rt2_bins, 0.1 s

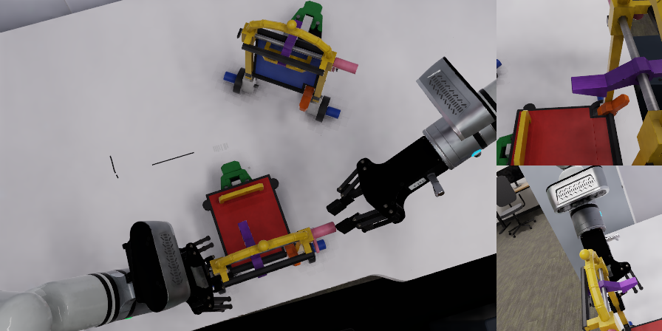R 265 -103 219, -25 86 -45, 91 6 -40, 24. L 248 64 119, 4 -66 -75, -100 -5 0, 10. Camera 163 50 978, 25 -7 -97, -27 -96 0

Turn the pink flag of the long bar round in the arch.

0 128 129 128 128 128 128 153 128 128 128 128 128 128 255
